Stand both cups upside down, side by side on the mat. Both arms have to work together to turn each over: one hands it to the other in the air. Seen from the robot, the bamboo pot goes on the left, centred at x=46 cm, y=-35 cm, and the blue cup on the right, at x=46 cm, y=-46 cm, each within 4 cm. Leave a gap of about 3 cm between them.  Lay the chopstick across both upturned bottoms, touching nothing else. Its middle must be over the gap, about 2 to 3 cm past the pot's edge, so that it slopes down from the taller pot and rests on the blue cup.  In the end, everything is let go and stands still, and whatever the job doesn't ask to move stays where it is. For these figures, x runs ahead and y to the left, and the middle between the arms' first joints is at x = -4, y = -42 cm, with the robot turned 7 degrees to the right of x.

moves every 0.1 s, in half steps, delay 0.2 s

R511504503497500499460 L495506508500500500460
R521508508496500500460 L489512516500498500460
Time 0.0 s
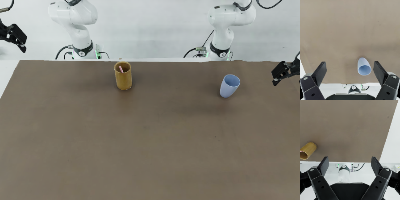C554 R387628388502599516400502499088e401585491 L622645371502600508400502500089e615590484

R552520519487500501460 L476530541498496501461
R582532534481500500474 L462544564496494500477
R619544555471502499489 L444562596492490503493
R644552576466502498500 L430572622490488504500
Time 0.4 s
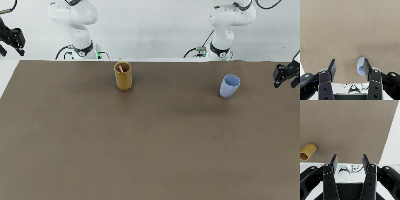C554 R390629387501599513400502497051e402585494 L621648372502600509400502500052e615589485

R655558590461502498500 L422580640490486504500
R655562597460502497500 L420584648489486505500
R650566597460504497500 L421586650489486505500
R645568593460504497500 L422588647488486503500
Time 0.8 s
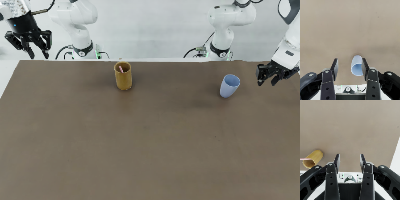C554 R413636392501600495400500495045e404585514 L611660387501600508400501496048e612586502

R642568588460504497500 L424588644488484503500
R639568583458504498500 L426588638487484506500
R637566580458504498500 L438582616489486505500
R636564578458504498500 L451578596489490505500
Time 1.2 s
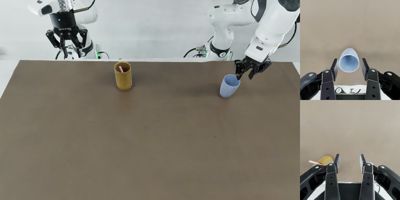C554 R434644401501598479400500495045e406588532 L601672404500600505400501491048e611585518

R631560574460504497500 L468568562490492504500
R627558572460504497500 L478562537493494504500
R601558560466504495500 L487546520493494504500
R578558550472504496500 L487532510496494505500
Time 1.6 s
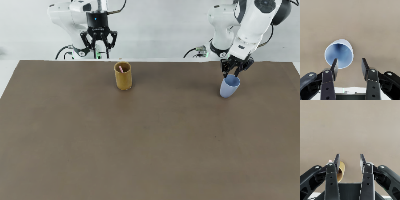C554 R458653411501592460400499494045e406594546 L595684416500600502401500488048e610587530

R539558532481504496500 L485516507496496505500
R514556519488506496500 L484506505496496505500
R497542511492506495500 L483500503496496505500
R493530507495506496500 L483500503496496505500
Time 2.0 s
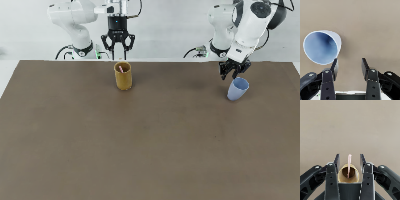C554 R472664418502586449400498494045e408597552 L595689418500600501401500488048e610587531

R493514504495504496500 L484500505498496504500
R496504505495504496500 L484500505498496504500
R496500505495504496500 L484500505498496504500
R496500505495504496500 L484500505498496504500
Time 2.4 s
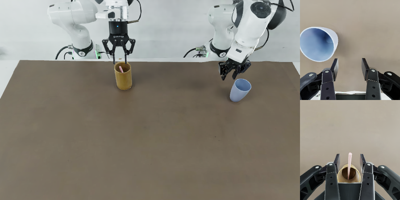C554 R471668418502586448400498494045e408598552 L595689417500600501401500487048e610587531

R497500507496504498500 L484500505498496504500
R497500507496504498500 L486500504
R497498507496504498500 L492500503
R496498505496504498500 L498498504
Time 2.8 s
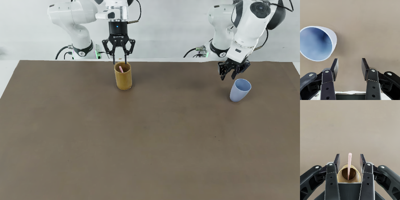C554 R471668418502585448400498494045e408598552 L594689418499600501401499486048e610587531

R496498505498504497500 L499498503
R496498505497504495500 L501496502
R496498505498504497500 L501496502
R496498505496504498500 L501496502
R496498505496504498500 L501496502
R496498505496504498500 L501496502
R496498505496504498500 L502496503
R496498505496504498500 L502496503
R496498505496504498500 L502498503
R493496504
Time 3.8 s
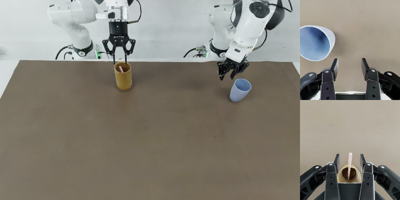C554 R471668418502586448400499494045e409598552 L593689418498600500401498486048e611587531

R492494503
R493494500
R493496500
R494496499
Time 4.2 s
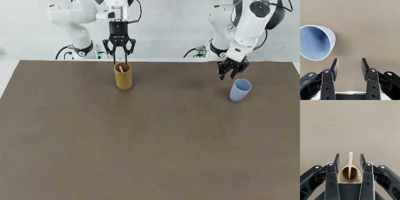C554 R472668418502585448400499495045e409598553 L594689418498600500401498486048e611587531

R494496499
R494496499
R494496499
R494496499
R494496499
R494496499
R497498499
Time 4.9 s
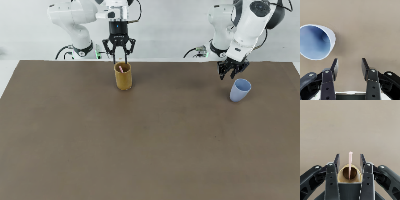C554 R471668419502585447400500495045e409599554 L594689418498600500401498486048e611588532

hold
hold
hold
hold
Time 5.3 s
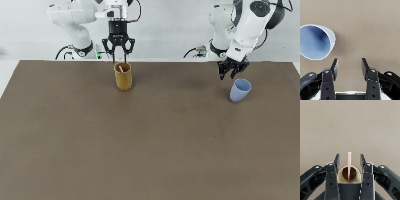C554 R471668419502584447400499496045e409599555 L594689418498600500401498486048e611588532

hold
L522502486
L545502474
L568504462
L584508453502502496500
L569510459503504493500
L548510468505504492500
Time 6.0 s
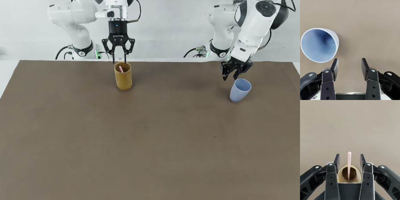C554 R471668419502584447400499496045e409599555 L599688416495600498401495484048e612587531

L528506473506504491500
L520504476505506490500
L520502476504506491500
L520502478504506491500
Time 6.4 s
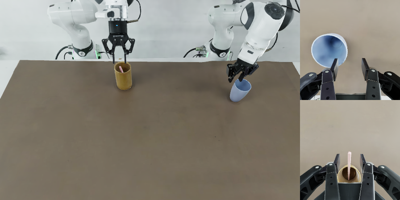C554 R471668419502584447400499496045e409599555 L603689414495600499401495484048e612587530

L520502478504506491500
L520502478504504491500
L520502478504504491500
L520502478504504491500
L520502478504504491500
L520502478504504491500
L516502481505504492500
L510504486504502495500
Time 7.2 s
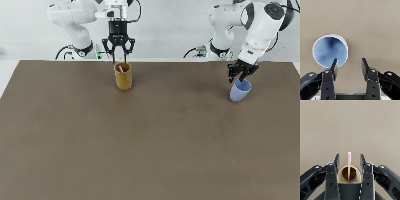C554 R471668419502584447400499496045e409599555 L603689414496600499401496485048e612587529

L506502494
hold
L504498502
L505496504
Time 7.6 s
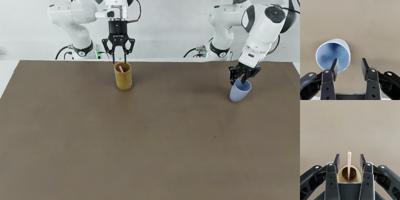C554 R471668419502584447400499496045e409599555 L605690411498600500401498485048e611586525

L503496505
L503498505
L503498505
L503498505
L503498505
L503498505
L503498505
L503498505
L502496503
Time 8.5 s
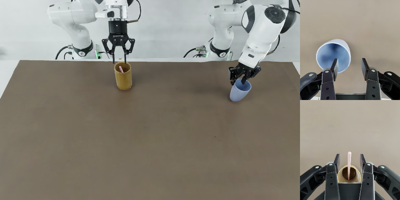C554 R471668419502585447400499496045e409599555 L605690411499600500401499485048e611586525

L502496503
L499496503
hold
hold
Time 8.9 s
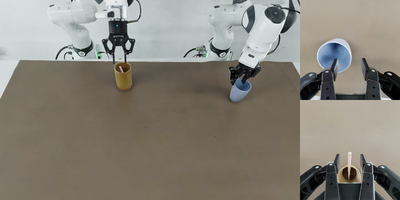C554 R471668418502585447400499496045e409599554 L605690411499600500401499485048e611586525

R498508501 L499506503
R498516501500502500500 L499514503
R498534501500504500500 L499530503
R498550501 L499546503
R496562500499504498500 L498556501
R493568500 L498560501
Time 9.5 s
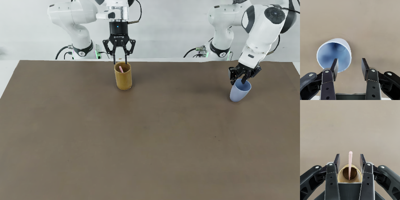C554 R472670419501585447400499496045e409599554 L605691412499600501401499486048e611586524

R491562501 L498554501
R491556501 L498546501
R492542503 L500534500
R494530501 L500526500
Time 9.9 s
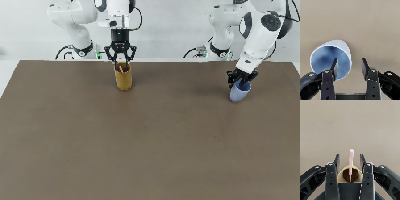C554 R472678418501585447400500498045e412597551 L605697412499600502401499486048e611586521

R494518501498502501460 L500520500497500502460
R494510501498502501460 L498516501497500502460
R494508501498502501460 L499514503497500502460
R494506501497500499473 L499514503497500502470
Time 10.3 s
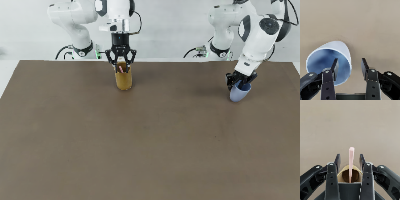C554 R472683418501585448400500498027e413596550 L605700411499600502401499486031e611585520

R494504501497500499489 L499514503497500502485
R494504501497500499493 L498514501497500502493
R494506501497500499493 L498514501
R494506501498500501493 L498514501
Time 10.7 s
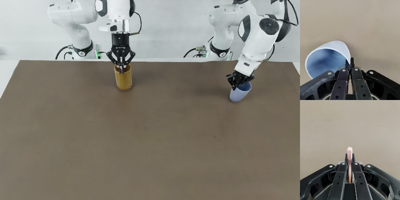C554 R472683418501585447400500498008e413596550 L605700411499600502401499486004e611585520

R493496500 L498506501
R493486497 L498498501
R495454492 L499476503
R493422485 L499454503
R492384479 L493428500497500507496
R487358475 L486408500495500510496
R484344475496498505493 L465406493493498526496
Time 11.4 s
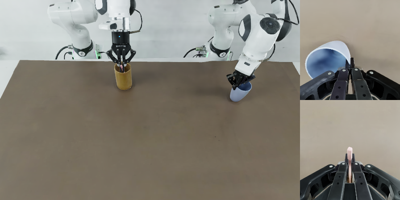C554 R473676416502585448400502500008e413596550 L605697411499600502401499486004e611586521

R480342475497498507493 L444412490490498541496
R474372462505498508493 L418424482489498558496
R471402450514500508493 L402434479490500567496
R469460423530502507493 L393438475489500573496
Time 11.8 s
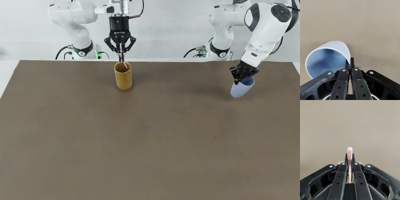C554 R474654412504586449400504500008e412595548 L600684408486599499402486486004e612586524

R472508398545504505493 L388438471489500573496
R475548377558506502493 L387438469488498576496
R479570364566506499493 L388438464490498575496
R482588365564504498493 L390440460490498575496
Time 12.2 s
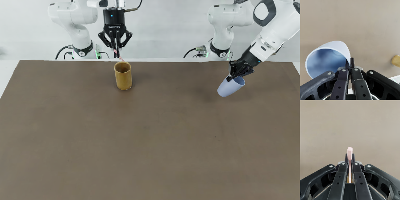C554 R470649405502592460400504505008e414591538 L588677405457590495411457488004e616586524

R485596370562504497493 L394442458490498575496
R485610382557504497493 L396442454490498575496
R487618392554504499493 L398440453489498573496
R486628402550506502493 L398440450491498572496
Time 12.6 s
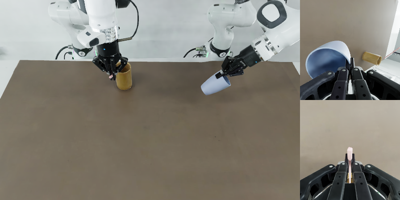C554 R467664385505600494401505511008e414586499 L570667401424565490436424491004e619586520

R488636409548508501493 L400438449491496572496
R489642410546508502493 L407442449491496569496
R490648412546506502493 L416446449491496565496
R493648417543506504493 L431456453493494556496
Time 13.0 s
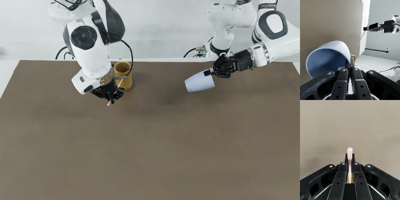C554 R465683372509598518401506516008e410596467 L555659396406534489467406496004e619585512

R495646420541504505493 L444462455494494546496
R498632436532502506493 L461472460496494535496
R500616451524500509493 L474476466495494526496
R502592468514498510493 L486480471497492518496
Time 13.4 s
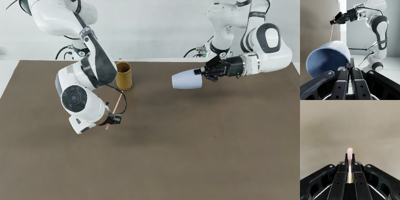C554 R463704361513591538402505521008e409614445 L545654393401510489490401498004e617585504

R500570486506498513493 L494484475497492511496
R500546496501496513493 L499486479498492508496
R496530505500494514493 L500486481498492508496
R494518506498494513493 L500488481500492507496
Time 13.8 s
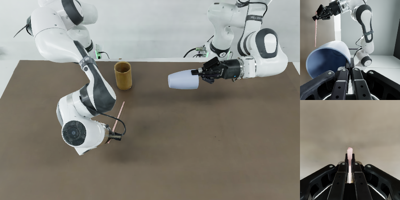C554 R464716356515588544403505523008e411628435 L543653391401506490494400499004e616586501

R493514507498494513493 L499490484500492507496
R492514505498494513493 L498490482500492507496
R493516507498494513493 L498490482500492507496
R493516507498494513493 L498490482500492507496
R493516507498494513493 L498490482500492507496
R493516507498494513493 L499490484500492507496
R493516507498494513493 L500494486499492506496
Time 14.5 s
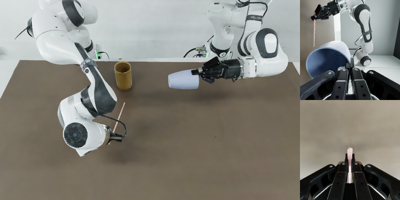C554 R464716356515589544403505523008e412629435 L543652391401505489495400499004e616586501

R495514508500496512493 L501500490499494503496
R497510507501498509493 L500502493
R497506507 L500502493
R495502503 L500502493
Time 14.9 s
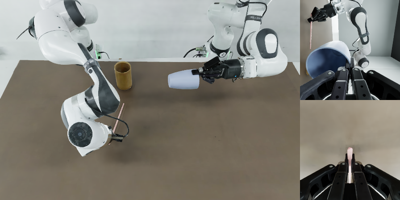C554 R464718357511590543402501521008e413629435 L543651390401503488497400499004e617586501

R492500503 L501504494
R494500501 L501504494
R495500503 L501504494
R495500503 L501504494
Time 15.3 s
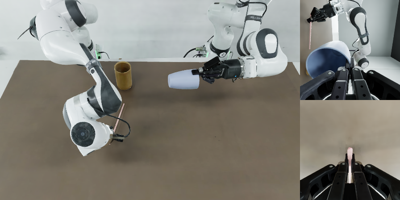C554 R464718357509590543402500521008e413629435 L543651390401503488497400499004e617586500

R495500503 L501504494
R495500503 L500504496
R495500503 L499504498
hold
hold
